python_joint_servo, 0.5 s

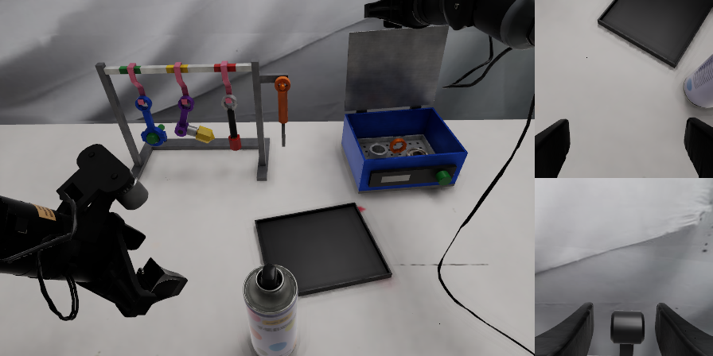R joints 7 130 -124 -9 19 8, 675 -228 264, 93 8 -37, 8 -100 0, 43. L joints -24 74 -36 -30 28 45, 252 142 137, 41 -40 -82, -70 -71 0, 84. Camera 16 -12 480, 73 4 -68, 1 -100 -5
right.servo_j([0.114, 2.270, -2.166, -0.158, 0.324, 0.148])
right.gripper.move(0.043)
left.servo_j([-0.413, 1.300, -0.623, -0.518, 0.489, 0.783])
left.gripper.move(0.084)

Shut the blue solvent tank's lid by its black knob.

right.servo_j([0.112, 2.273, -2.173, -0.156, 0.347, 0.157])
right.gripper.move(0.011)
